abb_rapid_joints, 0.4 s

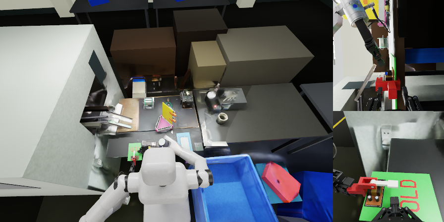R joints 29 10 -62 -80 14 14 41, 298 211 37, -9 90 -42, 100 9 0, 0. L joints 55 45 24 -97 57 16 62, 189 255 11, 97 -26 -1, -1 0 -100, 39. Camera -110 -30 1330, 53 -2 -85, -6 -100 -2
T_ROB_R: MoveAbsJ [28.8,10.5,-62.4,-80.0,14.3,14.0,40.7], vmax, fine, tool0;
T_ROB_R: g_MoveTo 0.0;
T_ROB_L: MoveAbsJ [54.9,45.1,24.2,-97.2,57.4,16.3,61.9], vmax, fine, tool0;
T_ROB_L: g_MoveTo 39.2;

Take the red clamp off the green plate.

T_ROB_L: MoveAbsJ [53.6,44.8,24.2,-97.4,57.6,16.3,60.9], vmax, fine, tool0;
T_ROB_L: g_MoveTo 0.0;
